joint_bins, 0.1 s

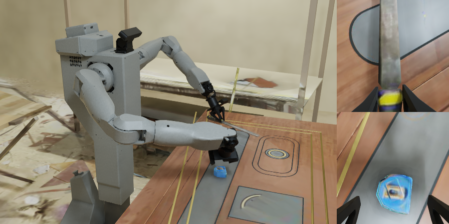R joints -73 -40 81 67 -23 7 85, 667 -160 74, -27 50 -82, 87 49 1, 81. L joints -32 103 3 -114 89 19 0, 531 390 64, 56 -31 -77, -47 -88 0, 28. Torso joints -275. Base. Camera 1008 -1644 869, -35 87 -34, 93 38 0

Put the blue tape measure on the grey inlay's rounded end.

129 127 128 128 128 125 126 233 119 134 135 130 128 125 132 0 128 128 128 128
